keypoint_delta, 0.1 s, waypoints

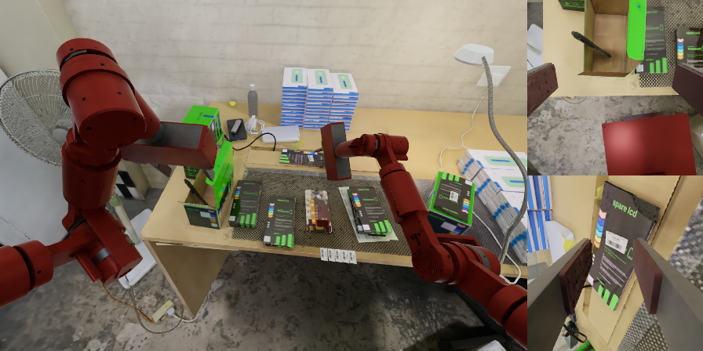R 189 570 662, -14 70 70, 14 71 -69, 30. L -161 373 381, 5 91 42, 99 1 -13, 90. Base. Head 0 45. Camera 629, -1 71 71, 100 1 0

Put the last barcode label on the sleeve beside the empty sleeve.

R503476464500505495499498500 L499501499506497501497499503 B500500500 E500499
